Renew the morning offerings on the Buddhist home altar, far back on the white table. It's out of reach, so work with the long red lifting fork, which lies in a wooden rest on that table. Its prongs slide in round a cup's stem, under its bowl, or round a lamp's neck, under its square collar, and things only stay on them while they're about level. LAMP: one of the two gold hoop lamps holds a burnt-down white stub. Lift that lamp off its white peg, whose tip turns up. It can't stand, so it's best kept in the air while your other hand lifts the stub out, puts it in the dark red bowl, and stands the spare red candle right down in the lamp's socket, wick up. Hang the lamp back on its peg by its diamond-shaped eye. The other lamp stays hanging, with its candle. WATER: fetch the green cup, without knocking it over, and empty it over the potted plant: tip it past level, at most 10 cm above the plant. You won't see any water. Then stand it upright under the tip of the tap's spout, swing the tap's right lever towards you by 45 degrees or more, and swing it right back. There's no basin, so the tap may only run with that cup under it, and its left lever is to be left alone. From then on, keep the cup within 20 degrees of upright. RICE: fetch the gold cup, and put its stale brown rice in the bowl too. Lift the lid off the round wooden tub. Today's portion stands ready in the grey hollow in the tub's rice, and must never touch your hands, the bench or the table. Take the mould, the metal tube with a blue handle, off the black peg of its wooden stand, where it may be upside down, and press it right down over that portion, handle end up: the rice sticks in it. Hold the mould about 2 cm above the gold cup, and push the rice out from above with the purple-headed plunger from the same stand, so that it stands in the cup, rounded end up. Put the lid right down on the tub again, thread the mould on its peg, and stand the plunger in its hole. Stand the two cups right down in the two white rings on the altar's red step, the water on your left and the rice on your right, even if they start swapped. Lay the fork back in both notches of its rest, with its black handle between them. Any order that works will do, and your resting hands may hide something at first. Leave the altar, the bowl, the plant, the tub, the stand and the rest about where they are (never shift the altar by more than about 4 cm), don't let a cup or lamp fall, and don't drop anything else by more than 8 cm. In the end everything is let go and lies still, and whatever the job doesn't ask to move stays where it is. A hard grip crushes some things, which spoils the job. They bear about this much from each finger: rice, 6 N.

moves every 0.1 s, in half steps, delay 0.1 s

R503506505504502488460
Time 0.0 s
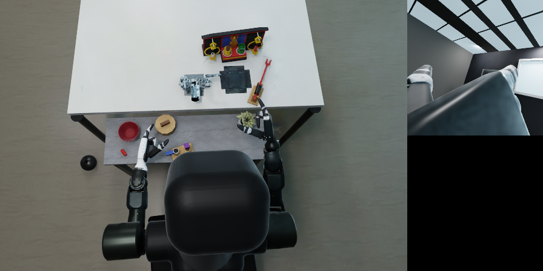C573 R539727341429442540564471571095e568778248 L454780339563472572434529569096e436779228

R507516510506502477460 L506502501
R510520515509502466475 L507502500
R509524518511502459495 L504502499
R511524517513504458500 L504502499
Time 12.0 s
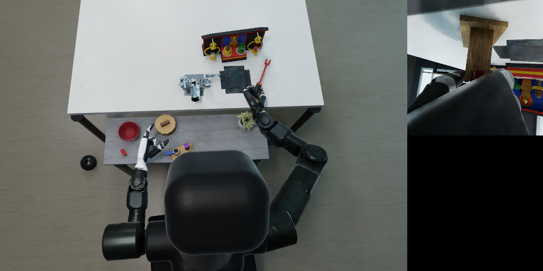C573 R560785391532549581405513530021e594737297 L454781339563472572434529569096e436779228

R500500500500500500486
R503480501
R505462504500502500490
R507454503
R506446506
R506464506
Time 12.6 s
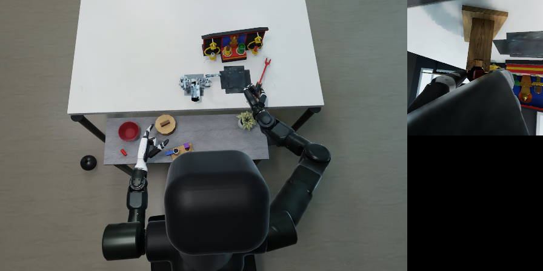C573 R560780390532550580405513530021e596735297 L454781339563472572434529569096e436779228

R506480506
R505494504
R503496501
R501496502
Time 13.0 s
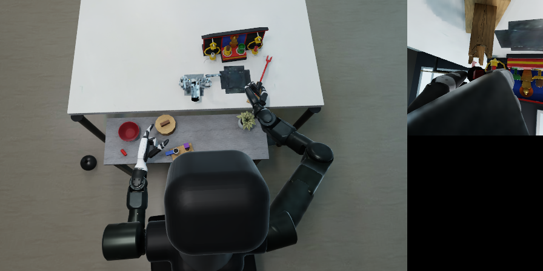C573 R560778390532550581405513530021e597733298 L454781339563472572434529569096e436779228

R503496501
R501496502
hold
hold
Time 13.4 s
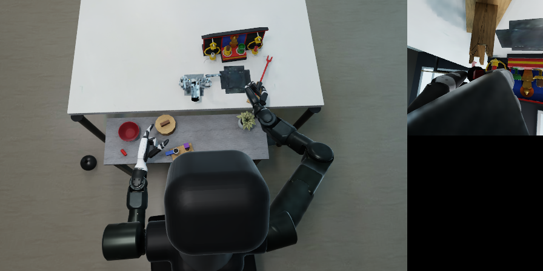C573 R561778390533550580406513530021e597732298 L454781339563472572434529569096e436779228

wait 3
R478486488500492500490
R455470479498482501490
R441460476500476500490
R444458477502476499490
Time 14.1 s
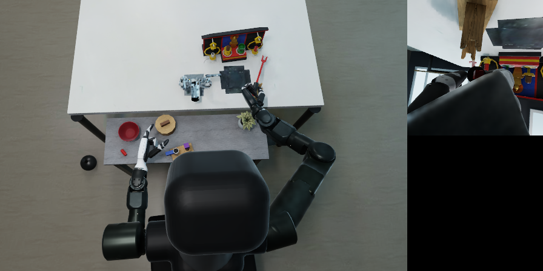C573 R554774387525551583403513522021e598730298 L454781339563472572434529569096e436779228

R441458476502476499490
R464472485502484499490
R460476486502484499490e503470512
R447478477502478499490e500468514
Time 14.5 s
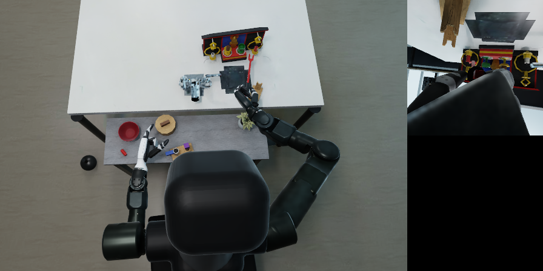C573 R545770383515551585401514509021e600726299 L454781339563472572434529569096e436779228

R431462478504474502490
R457464492505484504490
R455480486501482502490
R443492478500478500490
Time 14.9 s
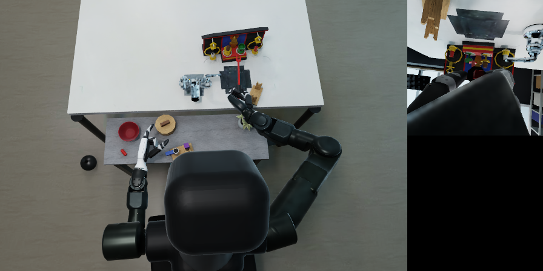C573 R535765379503551586401513496021e599723301 L454781339563472572434529569096e436779228

R426488472501474502490
R450492482501482502490
R454498487501484502490e485488517
R453504490501482502490e483490518
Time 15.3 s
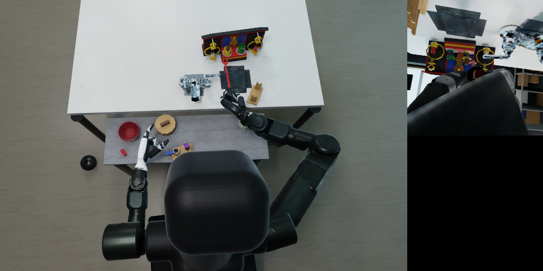C573 R526765374493551586402513484021e598722303 L454781339563472572434529569096e436779228

R459494496504486502490
R475488516504494502490
R486498526
R485498529
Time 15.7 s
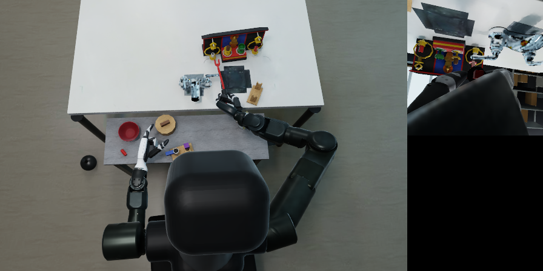C573 R521765376488550586403513478021e595721305 L454781339563472572434529569096e436779228

R485498521
R487496516
R488496515
R491496515
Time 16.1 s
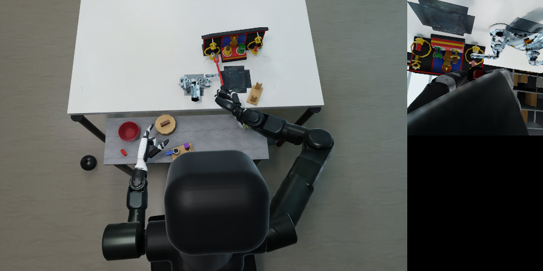C573 R520765379488550586403514478021e593721307 L454781339563472572434529569096e436779228

R491496515
R492496517
R492496513
R492496505
